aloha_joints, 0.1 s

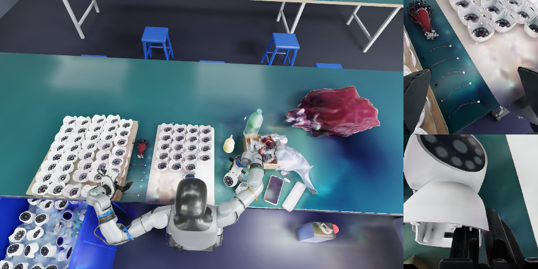R joints -78 -61 80 49 -1 -73 53, 295 -195 66, 0 34 -94, 43 85 31, 5. L joints 51 70 89 -5 -41 49 -83, 164 342 209, 71 -40 -59, -45 -89 6, 82. Camera -192 -15 1181, 54 0 -84, 3 -100 3
[0.883, 1.223, 1.555, -0.088, -0.717, 0.862, -1.455, 1.00, -1.365, -1.071, 1.395, 0.850, -0.015, -1.269, 0.932, 0.06]

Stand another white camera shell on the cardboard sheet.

[0.883, 1.223, 1.555, -0.088, -0.717, 0.862, -1.455, 1.00, -1.374, -1.080, 1.393, 0.844, -0.006, -1.270, 0.944, 0.00]
